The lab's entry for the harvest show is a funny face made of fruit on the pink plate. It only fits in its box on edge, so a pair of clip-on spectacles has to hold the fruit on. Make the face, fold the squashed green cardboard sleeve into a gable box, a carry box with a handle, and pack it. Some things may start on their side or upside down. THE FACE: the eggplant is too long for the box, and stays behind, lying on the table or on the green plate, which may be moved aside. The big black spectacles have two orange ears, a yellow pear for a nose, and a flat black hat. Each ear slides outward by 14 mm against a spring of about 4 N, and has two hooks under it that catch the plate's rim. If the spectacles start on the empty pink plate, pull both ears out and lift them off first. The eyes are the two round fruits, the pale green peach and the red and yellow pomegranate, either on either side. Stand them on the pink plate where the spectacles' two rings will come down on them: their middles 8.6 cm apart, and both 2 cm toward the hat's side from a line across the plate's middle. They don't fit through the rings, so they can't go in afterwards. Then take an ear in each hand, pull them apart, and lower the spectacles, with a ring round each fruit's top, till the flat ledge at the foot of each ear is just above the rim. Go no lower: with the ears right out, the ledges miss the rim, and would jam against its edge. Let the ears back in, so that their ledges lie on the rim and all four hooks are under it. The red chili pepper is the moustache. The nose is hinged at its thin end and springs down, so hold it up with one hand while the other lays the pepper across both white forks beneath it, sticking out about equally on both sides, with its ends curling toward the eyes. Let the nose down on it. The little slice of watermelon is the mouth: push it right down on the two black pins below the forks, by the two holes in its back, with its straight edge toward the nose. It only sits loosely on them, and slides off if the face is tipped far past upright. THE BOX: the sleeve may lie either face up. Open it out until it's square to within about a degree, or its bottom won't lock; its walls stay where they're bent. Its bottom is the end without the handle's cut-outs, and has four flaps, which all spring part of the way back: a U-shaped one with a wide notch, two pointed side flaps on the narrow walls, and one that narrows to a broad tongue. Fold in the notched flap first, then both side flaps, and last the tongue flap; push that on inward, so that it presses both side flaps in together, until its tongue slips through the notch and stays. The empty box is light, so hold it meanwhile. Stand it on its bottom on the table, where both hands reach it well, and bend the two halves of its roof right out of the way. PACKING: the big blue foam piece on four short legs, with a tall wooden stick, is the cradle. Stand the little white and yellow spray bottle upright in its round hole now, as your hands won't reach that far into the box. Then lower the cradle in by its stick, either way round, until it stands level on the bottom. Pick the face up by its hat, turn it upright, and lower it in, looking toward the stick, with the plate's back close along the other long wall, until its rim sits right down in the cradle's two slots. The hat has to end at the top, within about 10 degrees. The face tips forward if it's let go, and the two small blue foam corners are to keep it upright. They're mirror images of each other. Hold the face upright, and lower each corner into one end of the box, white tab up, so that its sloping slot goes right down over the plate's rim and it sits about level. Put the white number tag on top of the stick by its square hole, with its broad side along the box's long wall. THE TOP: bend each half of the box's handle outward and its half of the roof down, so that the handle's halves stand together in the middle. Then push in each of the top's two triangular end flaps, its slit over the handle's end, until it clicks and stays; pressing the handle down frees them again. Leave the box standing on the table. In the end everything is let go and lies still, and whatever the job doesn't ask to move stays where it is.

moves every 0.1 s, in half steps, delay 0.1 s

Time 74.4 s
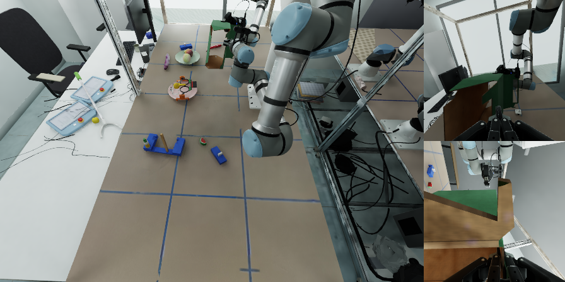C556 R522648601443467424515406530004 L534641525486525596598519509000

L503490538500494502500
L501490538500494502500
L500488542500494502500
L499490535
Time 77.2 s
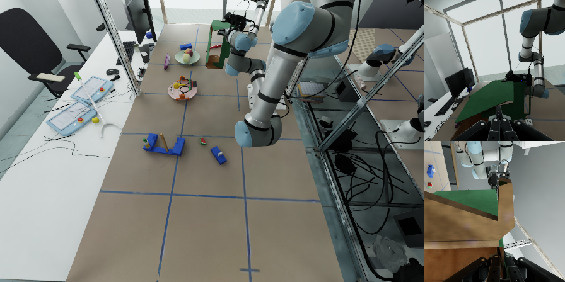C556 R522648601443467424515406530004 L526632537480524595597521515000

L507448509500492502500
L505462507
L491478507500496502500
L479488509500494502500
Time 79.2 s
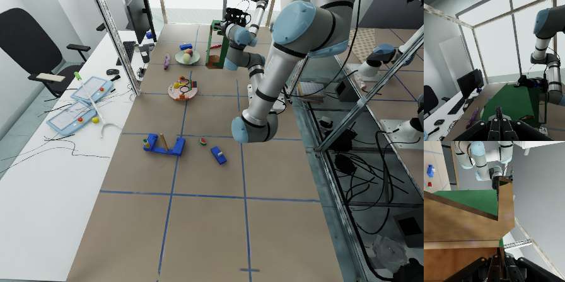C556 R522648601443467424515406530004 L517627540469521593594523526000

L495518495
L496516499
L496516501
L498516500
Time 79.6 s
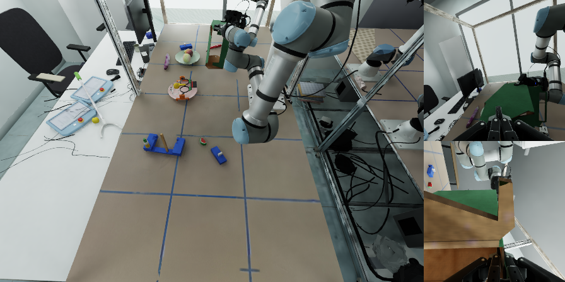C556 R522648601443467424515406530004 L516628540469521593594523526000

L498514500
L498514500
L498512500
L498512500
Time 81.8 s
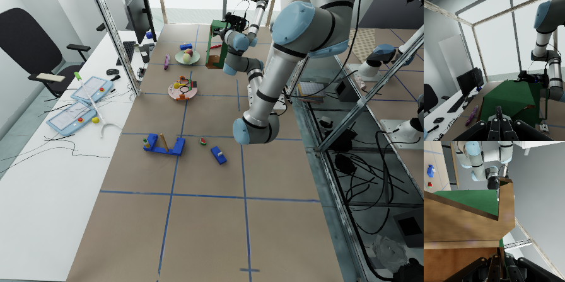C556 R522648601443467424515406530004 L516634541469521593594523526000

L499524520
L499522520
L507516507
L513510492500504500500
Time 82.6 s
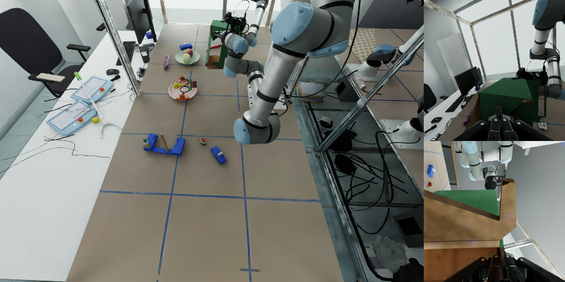C556 R522648601443467424515406530004 L517638542471522593594523524000

L527498458500508498500
L522504457500506498500
L522508457500506498500
L521512459
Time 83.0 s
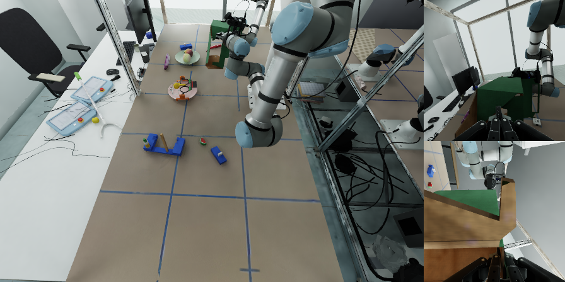C556 R522648601443467424515406530004 L520639537474522594595523521000

L513520466
L506528473
L501536480
L498542484
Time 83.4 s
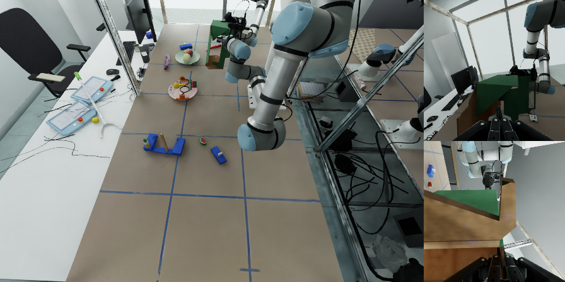C556 R522648601443467424515406530004 L522641532475523594595522520000

L494546487
L494548487
L492548487
L494540489
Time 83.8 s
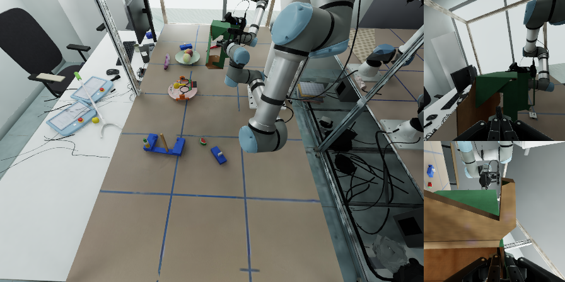C556 R522648601443467424515406530004 L522646531475523594596522520000

L494540489
L494540489
L492544489
L492546489
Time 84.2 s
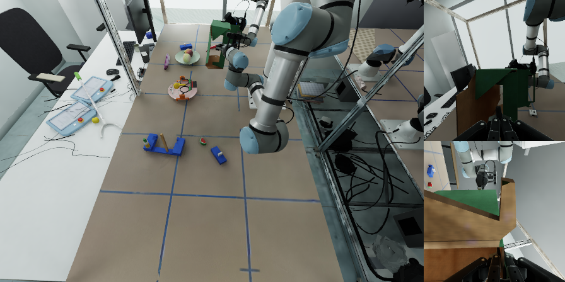C556 R522648601443467424515406530004 L521651529475523594596522520000

L492548489
L492548489
L492548487
L494540489
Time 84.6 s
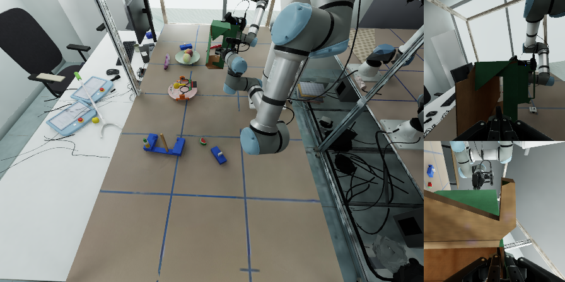C556 R522648601443467424515406530004 L520656528475523594596522520000

L494540489
L494542489
L492544489
L492546489
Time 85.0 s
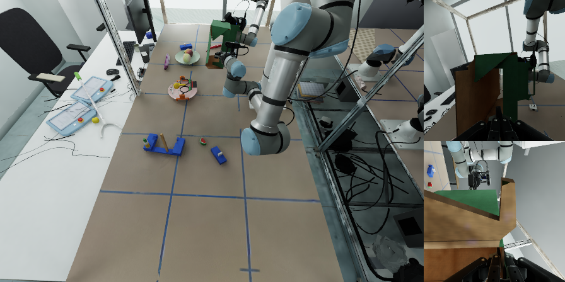C556 R522648601443467424515406530004 L519661527475523594596522520000

L492548489
L492548489
L492548487
L494540489
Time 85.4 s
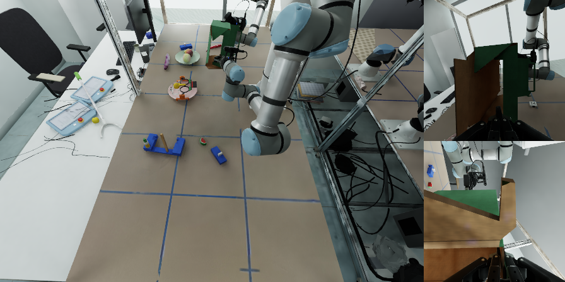C556 R522648601443467424515406530004 L518667525475523594596522520000

L494540489
L494542489
L492544489
L492546489
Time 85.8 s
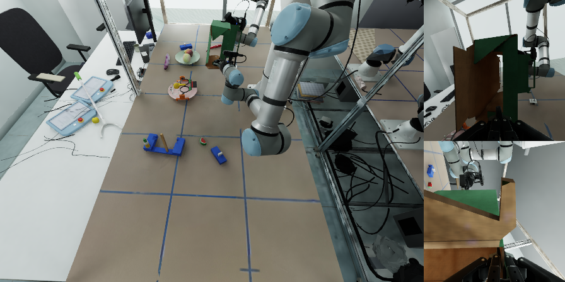C556 R522648601443467424515406530004 L518672524475523594596522520000

L492548489
L492548489
L492548487
L494540489
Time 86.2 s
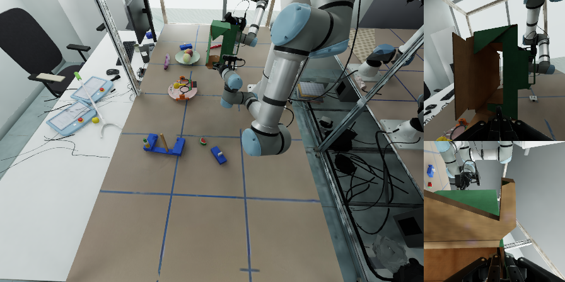C556 R522648601443467424515406530004 L517678523475523594596522520000

L494540489
L494540489
L492544489
L492546489
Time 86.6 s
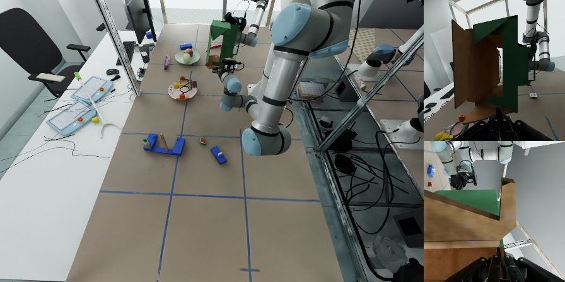C556 R522648601443467424515406530004 L516683521475523594596522520000

L492546489
L492546489
L492546489
L493540491
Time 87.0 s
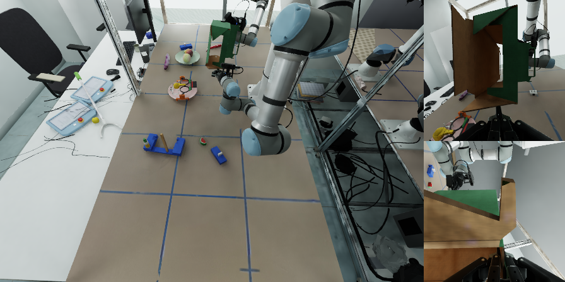C556 R522648601443467424515406530004 L515688520475523594596522520000

L495528495
L497516496
L486506504
L477500509500496502500
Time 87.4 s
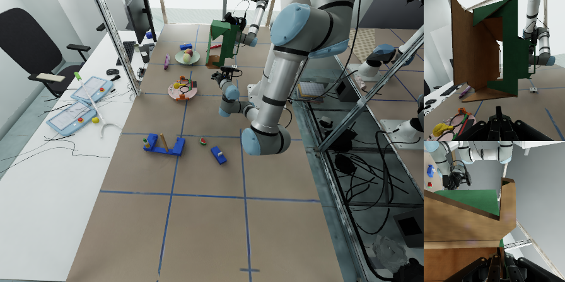C556 R522648601443467424515406530004 L515692519475523594596522520000

L467496513500494502500
L459494514503492504500
L456494516503490504500
L456494516503490504500
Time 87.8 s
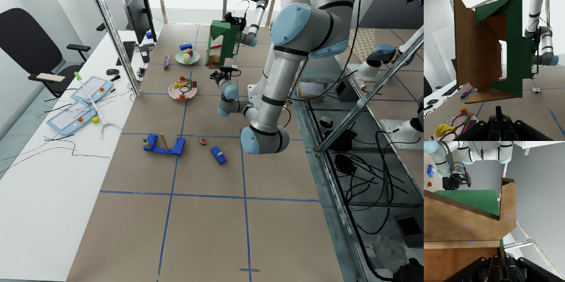C556 R522648601443467424515406530004 L512692520474522594595523521000

L465494511502492502500
L477496507500494502500
L487480508
L497464510
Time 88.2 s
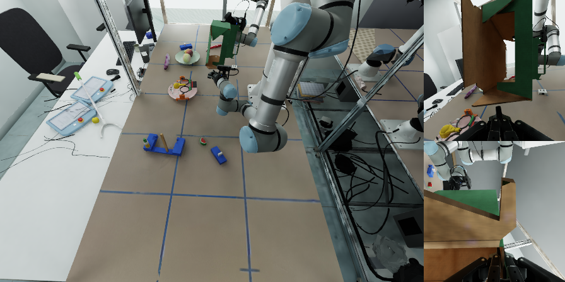C556 R522648601443467424515406530004 L508692522470521593594524525000

L503450520
L508440529
L509450535
L508458541
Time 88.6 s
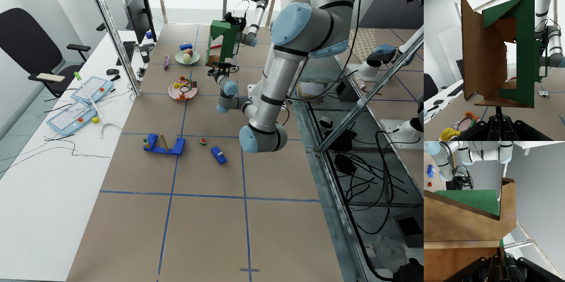C556 R522648601443467424515406530004 L508687524469522593594524525000

L508466545
L507478537
L507482533
L504486532
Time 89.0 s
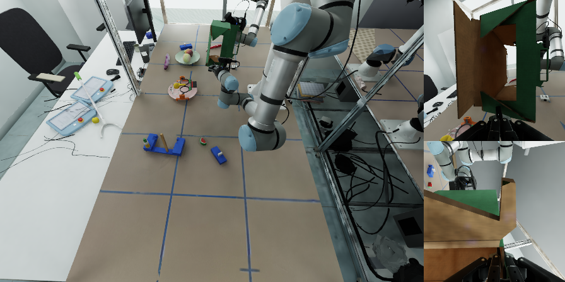C556 R522648601443467424515406530004 L509683528469522593594524526000

L504484514500502500500
L503482495500504498500
L503482479500506498500
L504480467500508498500
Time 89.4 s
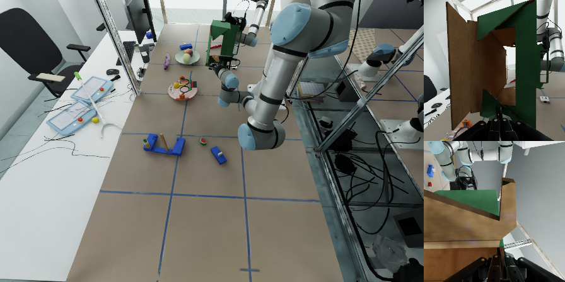C556 R522648601443467424515406530004 L509682530470522593594524525000

L502482459500508498500
L502480455500508498500
L501482464500506498500
L499464446500510498500
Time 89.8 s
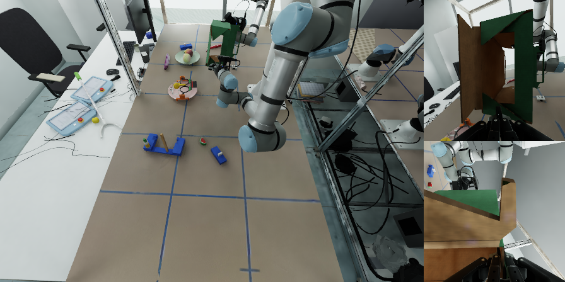C556 R522648601443467424515406530004 L510680526473522594595523522000

L496446428497512496500
L486418415497516496514
L479396406497520494505
L461378437497520494526
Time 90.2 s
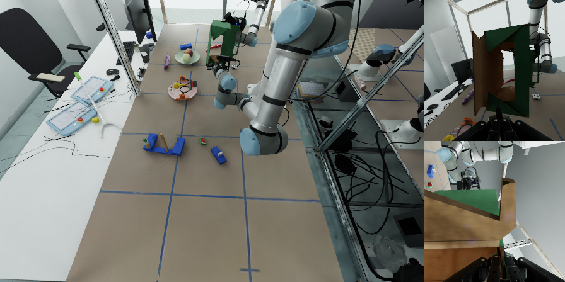C556 R522648601443467424515406530004 L509674518478523595596522517000

L445366467497522494526
L454392486497516494516
L465422499497512496518
L480454501498506498509
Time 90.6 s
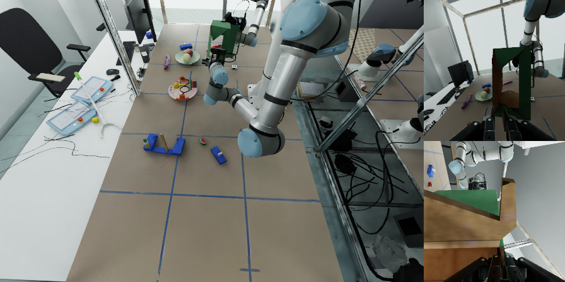C556 R522648601443467424515406530004 L504661513486525596598520509022

L490476501
L494486501
L498492500
L498494500
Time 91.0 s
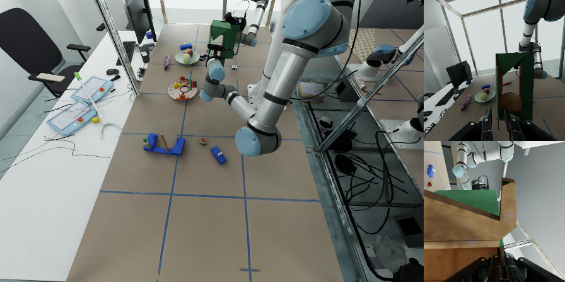C556 R522648601443467424515406530004 L502657513488526596598519507027

L500494500
L500494500
L500496500
L500496500
L500496500
L500496500
L500496500
L500496500
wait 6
L497506510
L497512521502500500500
L496518531
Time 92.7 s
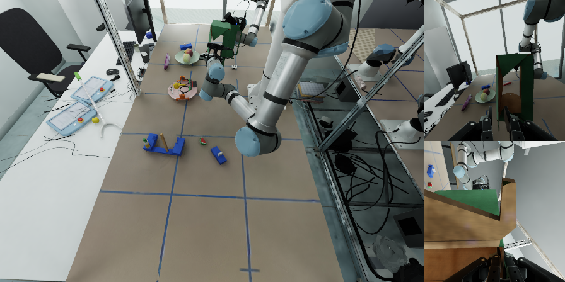C556 R522648601443467424515406530004 L502656513488525596598519507027

L495524539504500497500
L496520531
L497518535
L497516537
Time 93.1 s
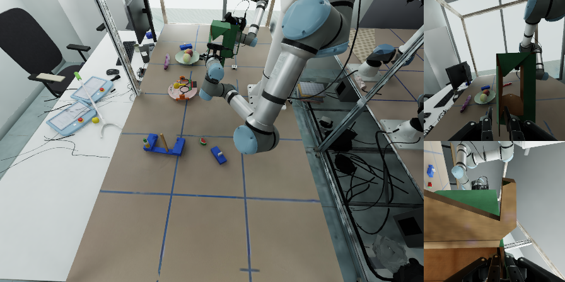C556 R522648601443467424515406530004 L501658517488524596598519507027

L496516541
L496516543
L495514537
L496512527
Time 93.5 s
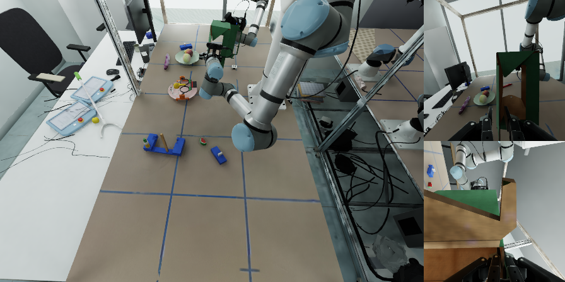C556 R522648601443467424515406530004 L501659521489524596598518507027

L498508516
L499506508498500500473
L499506504498500500473
L500506502498500500473
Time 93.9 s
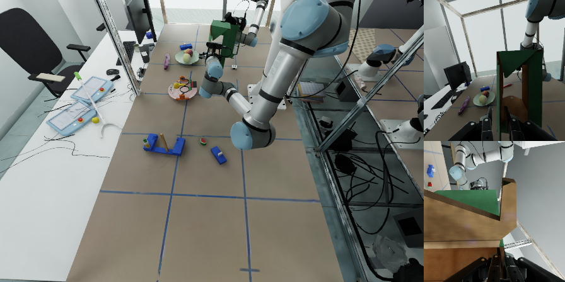C556 R522648601443467424515406530004 L500660524489524596598518507027

L500504502
L500504502500500500486
hold
hold
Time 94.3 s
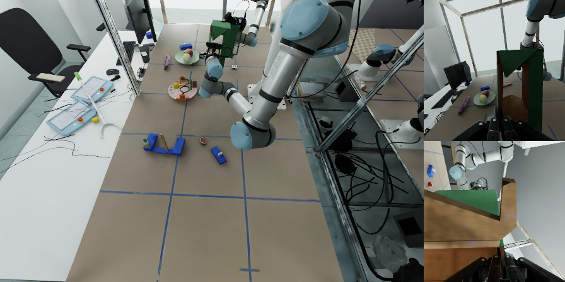C556 R522648601443467424515406530004 L500660524488524596598518507004

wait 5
L508502501503488504496
L516504502503476506496
L523504503505466509496
L527504504505462509496
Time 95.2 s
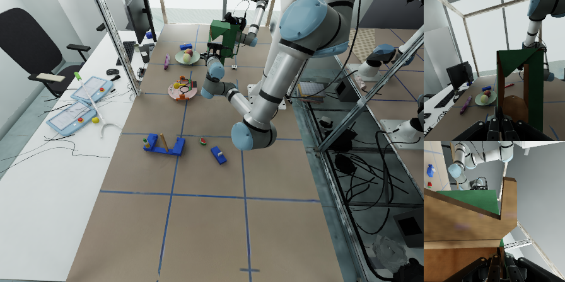C556 R522648602443467425515406530004 L501661524484523596597519512004

L523504503505466509496
L523504503505468509496
L521504503505470507496
L519504503505470507496
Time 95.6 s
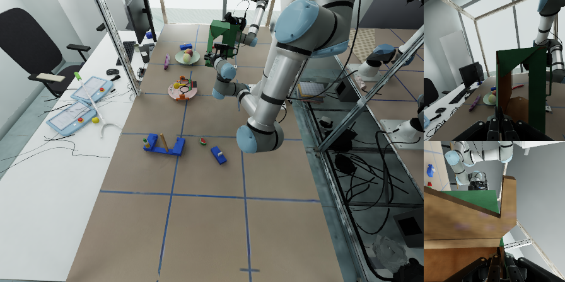C556 R522648602443467425515406530004 L503661525469520593594523526004

L514502502503478506496
L512502502503478506496
L512502502503480506496
L512502502503480506496
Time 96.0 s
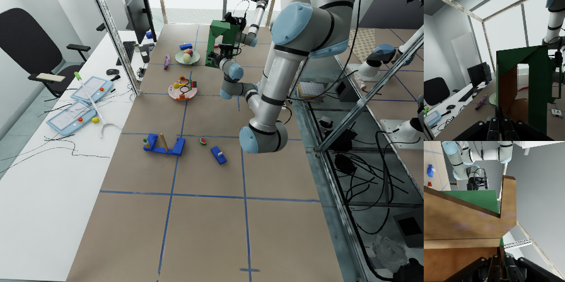C556 R522648602443467424515406530004 L505662526459517590590525537004

L512504502503480506496
L510504503503482506496
L510502503503482506496
L508502503501484504496
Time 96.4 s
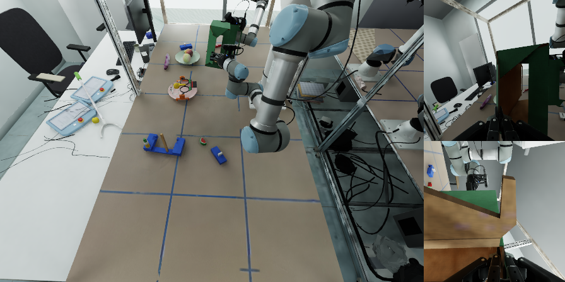C556 R522648601443467424515406530004 L507662526451515586586526544004

L508502503501484504496
L506502503501486504496
L506502503501486504496
L506502503500490502496
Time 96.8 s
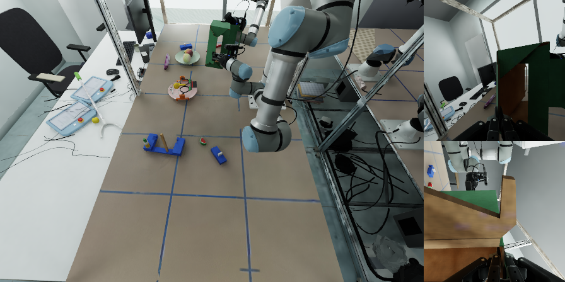C556 R522648601443467424515406530004 L508662527445513583582527550004

L506502503502490502496
L506500503502490502496
L506500503503490504496
L506502503503490504496
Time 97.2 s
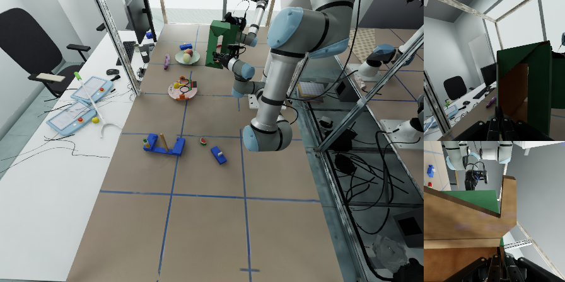C556 R522648601443467424515406530004 L508663527442512580580528554004

L505502503501490504496
L505502503501488504496
L505502503501488504496
L505502503500490502496
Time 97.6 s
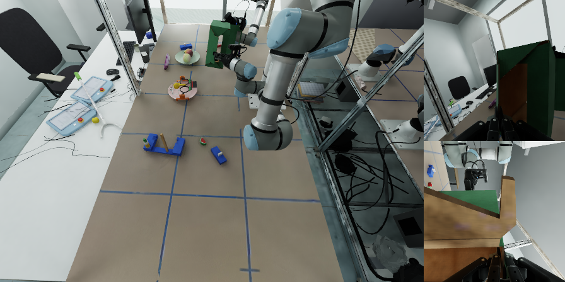C556 R522648601443467424515406530004 L509663527438511578577528558004

L504504501500494502496
hold
hold
hold
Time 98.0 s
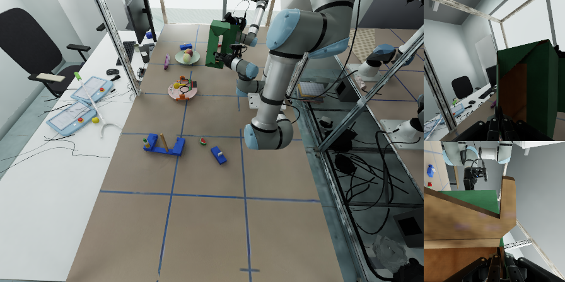C556 R522648601443467424515406530004 L509663528435510576575529560004

hold
hold
hold
L500500500500500500514
L500500500500500500514
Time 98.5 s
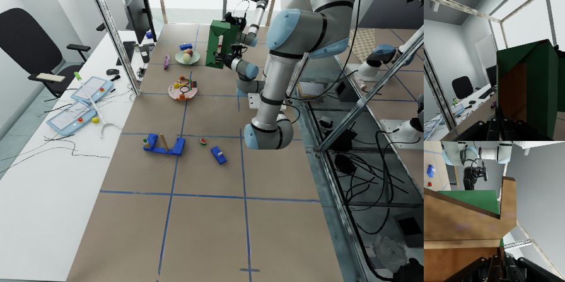C556 R522648601443467424515406530004 L510663528435509576574529560004

L500500500500500500514
L500500500500500500514
L498500500500500500506
hold
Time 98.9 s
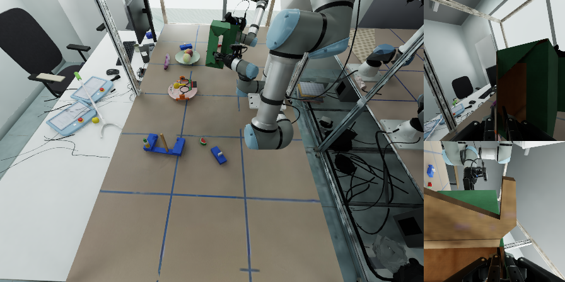C556 R522648601443467424515406530004 L510663528435510576574529560018

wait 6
L509498491
L516498482
L524496472
L530494466
L533494463
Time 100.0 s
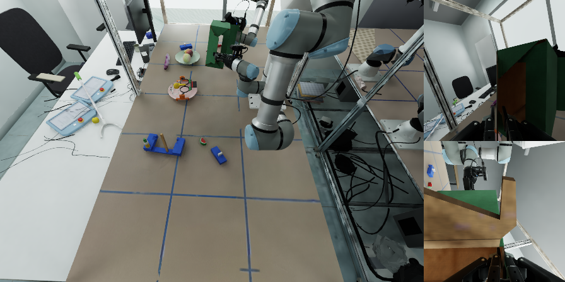C556 R522648601443467424515406530004 L511663526435510576574529560018

L533494463
L535492461
L530494468
L521494477
